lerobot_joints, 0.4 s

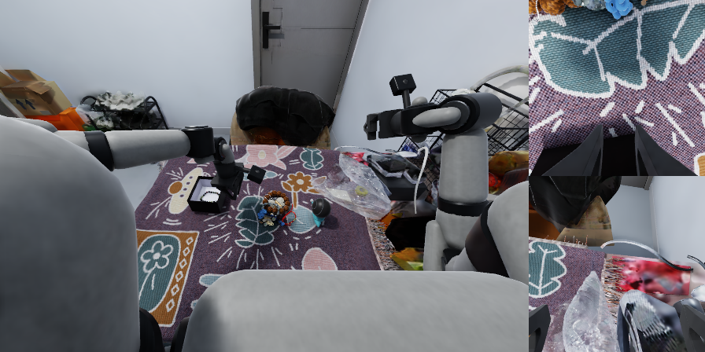R joints -7 24 19 -142 46 89 19, 551 -282 265, 82 -7 -57, 2 -99 16, 89. L joints -59 58 -70 -113 -3 29 -68, 433 156 87, -11 -12 -99, -97 24 8, 21. Torso joints 558. Base. Camera 65 58 550, 70 1 -72, 1 -100 0
{"right_j1.pos": -7.5, "right_j2.pos": 24.4, "right_j3.pos": 19.4, "right_j4.pos": -141.5, "right_j5.pos": 46.1, "right_j6.pos": 89.1, "right_j7.pos": 19.3, "right_grip.pos": 99, "left_j1.pos": -58.8, "left_j2.pos": 57.8, "left_j3.pos": -70.4, "left_j4.pos": -113.3, "left_j5.pos": -2.8, "left_j6.pos": 29.3, "left_j7.pos": -67.9, "left_grip.pos": 24, "t1.pos": 558.1, "forward.pos": 0.0, "left.pos": 0.0, "turn_left.pos": 0.0}

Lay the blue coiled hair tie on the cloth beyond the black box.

{"right_j1.pos": -7.5, "right_j2.pos": 24.4, "right_j3.pos": 19.4, "right_j4.pos": -141.5, "right_j5.pos": 46.1, "right_j6.pos": 89.1, "right_j7.pos": 19.3, "right_grip.pos": 99, "left_j1.pos": -59.6, "left_j2.pos": 52.4, "left_j3.pos": -73.5, "left_j4.pos": -115.7, "left_j5.pos": -7.7, "left_j6.pos": 28.2, "left_j7.pos": -67.9, "left_grip.pos": 25, "t1.pos": 558.1, "forward.pos": -0.1, "left.pos": 0.2, "turn_left.pos": 0.0}
